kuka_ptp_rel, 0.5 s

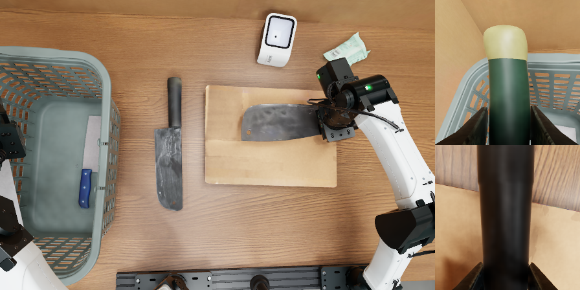R joints 17 134 122 -86 10 97, 412 -159 99, -10 -21 -97, -98 -17 14, 31. L joints 40 97 108 -45 16 31, 402 518 377, 79 29 -55, 16 -95 -27, 30. Camera 296 205 851, 9 -9 -99, -1 -100 9

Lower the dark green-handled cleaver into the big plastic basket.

R: PTP_REL {A1 -0.03, A2 0.18, A3 0.21, A4 -0.05, A5 -0.11, A6 0.01}
R: GRIP(0.0)
L: PTP_REL {A1 0.07, A2 0.46, A3 1.06, A4 -0.94, A5 0.18, A6 0.11}
L: GRIP(0.0)
